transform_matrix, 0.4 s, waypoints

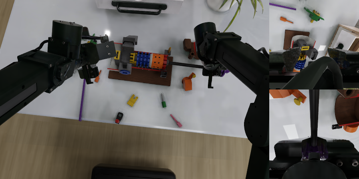R 478 -264 97, 11 -45 -89, 99 -6 16, 12. L 461 171 212, 55 -10 -83, 82 25 51, 69. Camera 207 12 773, 24 2 -97, 7 -100 0
right matrix: 0.121 0.986 0.113 0.478 0.894 -0.059 -0.445 -0.264 -0.432 0.155 -0.888 0.097; gripper: 0.012
left matrix: -0.153 0.823 0.547 0.461 0.964 0.247 -0.103 0.171 -0.220 0.512 -0.830 0.212; gripper: 0.069

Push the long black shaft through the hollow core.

right matrix: 0.118 0.987 0.113 0.478 0.895 -0.056 -0.443 -0.251 -0.431 0.153 -0.889 0.097; gripper: 0.000
left matrix: -0.150 0.823 0.548 0.461 0.964 0.245 -0.103 0.171 -0.219 0.512 -0.830 0.212; gripper: 0.070
